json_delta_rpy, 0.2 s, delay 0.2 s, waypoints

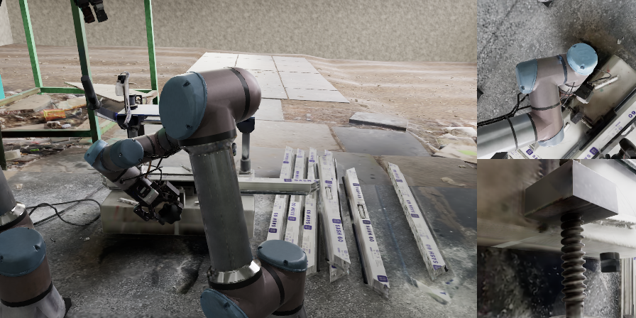R 316 6 144, 17 -64 -75, 1 -76 65, 76. L 262 157 718, 11 -24 -96, 78 62 -7, 87. Camera -765 -224 772, 93 2 -37, 3 -100 1

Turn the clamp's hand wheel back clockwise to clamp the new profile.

{"right": {"position": {"x": 1.5, "y": 0.4, "z": 1.2}, "rotation": {"roll": 16.2, "pitch": 3.3, "yaw": -1.9}, "grip": 0.85}, "left": {"position": {"x": 0.2, "y": -0.7, "z": -0.3}, "rotation": {"roll": -0.1, "pitch": 0.3, "yaw": -0.3}}}
